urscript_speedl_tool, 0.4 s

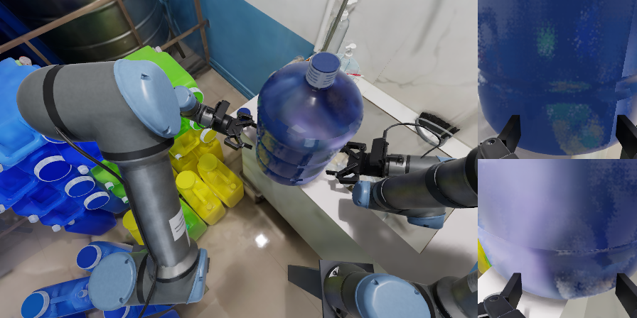R 286 698 307, -81 48 33, 38 -1 93, 88. L 38 699 406, 91 17 -38, -38 -1 -92, 87. Camera 1156, -4 91 42, 100 4 0

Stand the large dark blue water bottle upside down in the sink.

speedl(in_tool([0.006, 0.000, 0.016, 0.00, 0.00, 0.00]), a=5) # right
rq_move(0) # right
speedl(in_tool([0.000, 0.001, 0.017, 0.00, 0.00, 0.00]), a=5) # left
rq_move(0) # left
